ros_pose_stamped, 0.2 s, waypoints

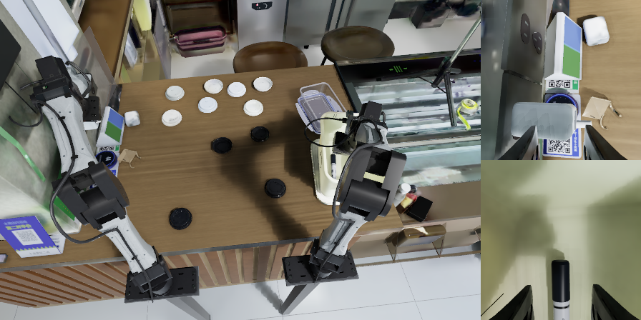R 360 -374 80, 43 2 -90, -23 -96 -13, 42. L 442 410 271, 55 21 -81, 6 -97 -21, 32. Camera -189 -4 902, 55 -3 -83, -9 -100 -3
right_pose: {position: {x: 0.3601, y: -0.3744, z: 0.0802}, orientation: {x: -0.967, y: 0.128, z: -0.217, w: 0.040}}
right_gripper: {position: 0.0415}
left_pose: {position: {x: 0.4415, y: 0.4100, z: 0.2713}, orientation: {x: -0.951, y: 0.001, z: -0.288, w: 0.113}}
left_gripper: {position: 0.0321}

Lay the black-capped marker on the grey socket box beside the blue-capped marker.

right_pose: {position: {x: 0.3510, y: -0.3670, z: 0.0269}, orientation: {x: -0.970, y: 0.133, z: -0.196, w: 0.050}}
right_gripper: {position: 0.0442}
left_pose: {position: {x: 0.4416, y: 0.4100, z: 0.2716}, orientation: {x: -0.951, y: 0.005, z: -0.288, w: 0.112}}
left_gripper: {position: 0.0325}
